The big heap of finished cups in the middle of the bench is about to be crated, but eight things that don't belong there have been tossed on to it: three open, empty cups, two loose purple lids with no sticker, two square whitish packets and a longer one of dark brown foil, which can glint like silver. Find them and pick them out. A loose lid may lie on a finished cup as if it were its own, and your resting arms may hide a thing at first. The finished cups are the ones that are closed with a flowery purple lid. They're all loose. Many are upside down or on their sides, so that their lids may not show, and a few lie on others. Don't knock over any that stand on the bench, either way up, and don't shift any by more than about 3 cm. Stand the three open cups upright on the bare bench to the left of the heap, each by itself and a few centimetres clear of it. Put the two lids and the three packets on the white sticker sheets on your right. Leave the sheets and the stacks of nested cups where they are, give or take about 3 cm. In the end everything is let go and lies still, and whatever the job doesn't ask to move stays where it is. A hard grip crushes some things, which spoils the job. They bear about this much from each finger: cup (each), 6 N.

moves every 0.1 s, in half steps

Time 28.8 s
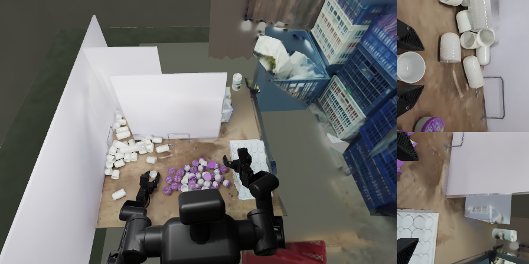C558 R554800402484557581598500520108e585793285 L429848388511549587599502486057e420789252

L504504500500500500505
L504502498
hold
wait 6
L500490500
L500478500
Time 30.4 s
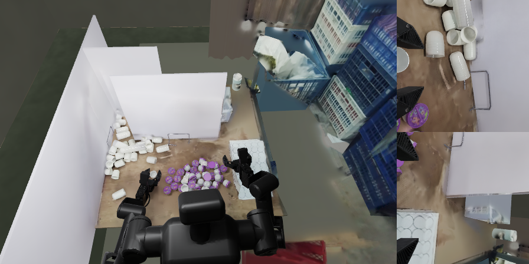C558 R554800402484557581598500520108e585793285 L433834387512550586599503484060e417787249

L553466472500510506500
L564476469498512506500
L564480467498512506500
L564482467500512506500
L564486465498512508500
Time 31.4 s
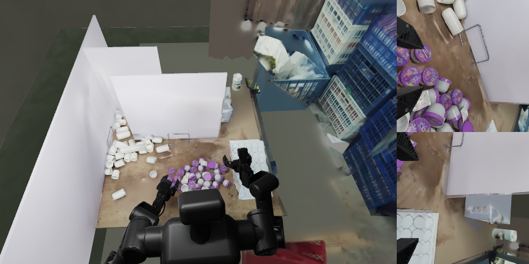C558 R554800402484557581598500520108e585793285 L463826371521553582593514466060e416784243

L566504465498512508500
L541500480498508504500
L535500486498508502500
L535502486500508504500
L537504482500508504500
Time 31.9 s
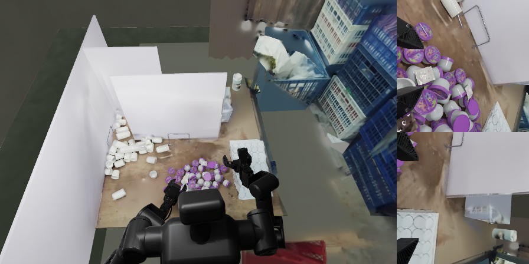C558 R554800402484557581598500520108e585793285 L476827365525556579589518459060e416784245

L525502487
L518502491500504502500
L518504493
L516504493500502504500
L514506495
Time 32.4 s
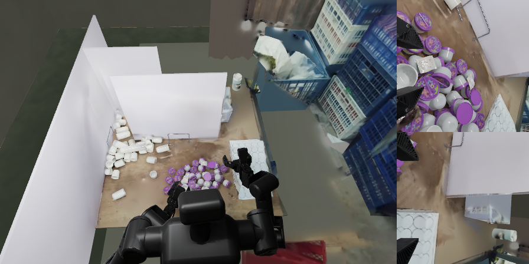C558 R554800402484557581598500520108e585793285 L480828362526557578588520457060e416785245

L514502495500504502500
L512504495
L506504496
L504504498
L504504498
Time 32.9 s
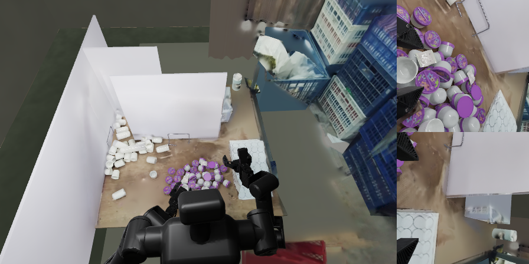C558 R554800402484557581598500520108e585793285 L483829361527557578587520455060e417785246

L504502500
hold
hold
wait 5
L498512500498502500500
L496522502
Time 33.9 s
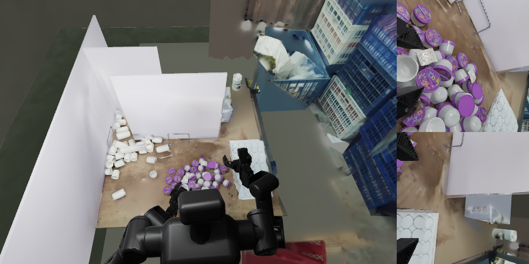C558 R554800402484557581598500520108e585793285 L483830361527558577587520455060e417786246

L494532504
L492538504
L492536502
L494528500
L496516500
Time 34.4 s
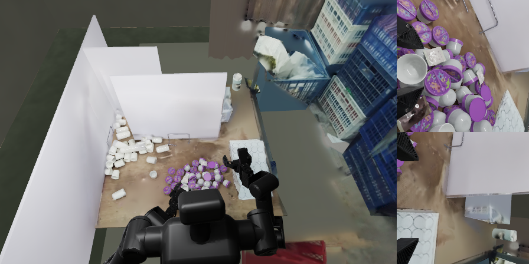C558 R554800402484557581598500520108e585793285 L482838362527558577587520455060e416785246

L498508500
L500502500500500500495
L500500500500500500495
L500500500500500500495
L500500500500500500495
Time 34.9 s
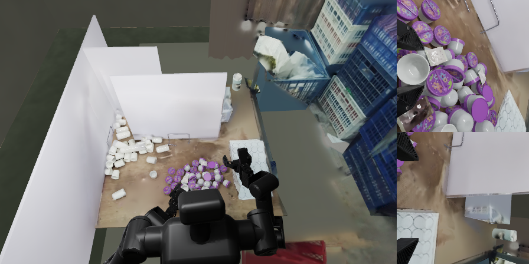C558 R554800402484557581598500520108e585793285 L481839362527558577587520455055e416785246

L500498500500500500495
L500498500500500500495
L500500500500500500495
L500498500500500500495
L500498500500500500495
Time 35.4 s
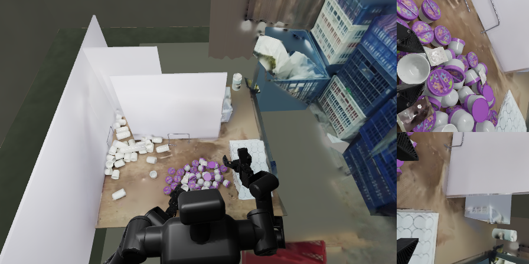C558 R554800402484557581598500520108e585793285 L481839362527558577587520455047e416785246

L500498500500500500495
L500500500500500500495
L500500500500500500495
L500500500500500500495
hold
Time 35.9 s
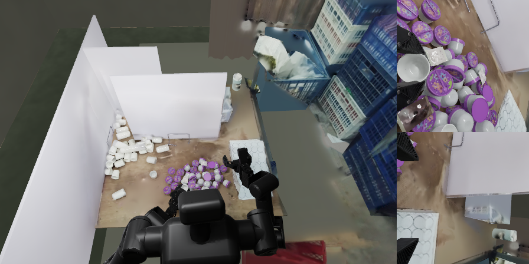C558 R554800402484557581598500520108e585793285 L481839362527558577587520455042e416785246

hold
hold
L502494500500500500509
L502488498
L508464498
L510444494
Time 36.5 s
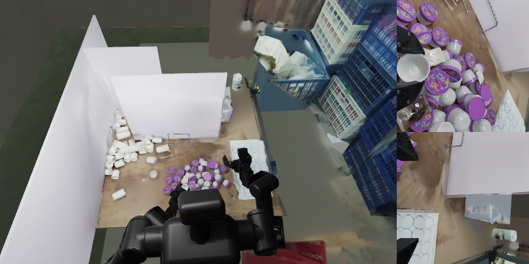C558 R554800402484557581598500520108e585793285 L482835361526559577587520455042e417785246

L514440497
L512450499
L508472498
L504490500
hold
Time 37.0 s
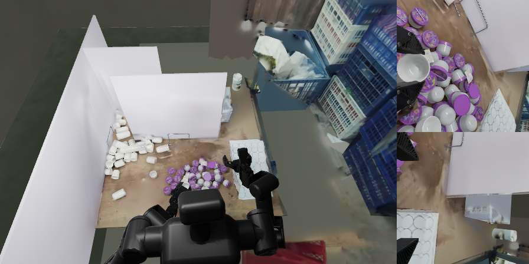C558 R554800402484557581598500520108e585793285 L484827361527558577587520455042e418786247

hold
L490502500496498500500
L480504501492496500500
L458504506484490497500
L442506507478484495500
L429504513478480497500
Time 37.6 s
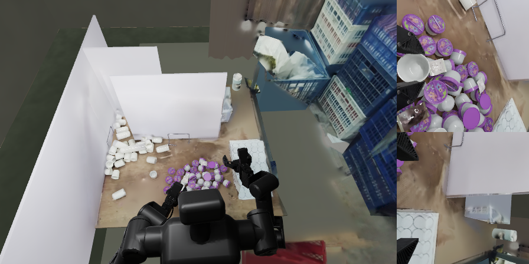C558 R554800402484557581598500520108e585793285 L476829360523567571590513458042e421788247

L429508513476480497500
L429508515476482495500
L427506515476482495500
L425510514476480497500
L423514514474480497500
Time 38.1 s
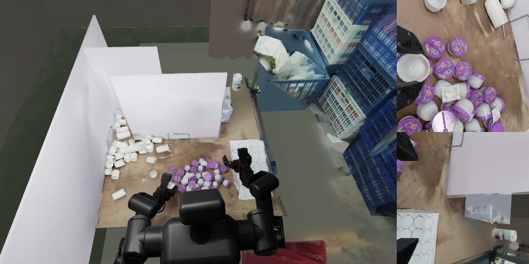C558 R554800402484557581598500520108e585793285 L462832361517580558595501470042e428793257

L405522512468476498500e402474589
L387520515464472496500e406470592
L375518516460468494500e410464592
L367518520458466494500e406454586
L375520518460468494500e406444574
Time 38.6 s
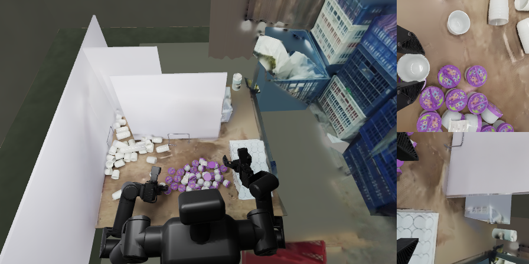C558 R554800402484557581598500520108e585793285 L444838362513592538599492486042e411788273

L393524515468472496500e419444556
L436520509482486501500
L474522501490494500500
L478526503492494500500
L482526501492496500500e467472510
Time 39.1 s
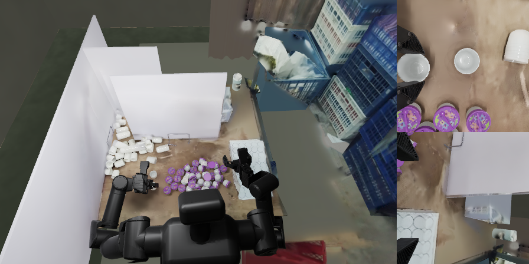C558 R554800402484557581598500520108e585793285 L432844364511596526599489499042e401781280

L488520501494498500500e462464508
L486516499
L498516498
L498516500e486488497
L500518498e482484497
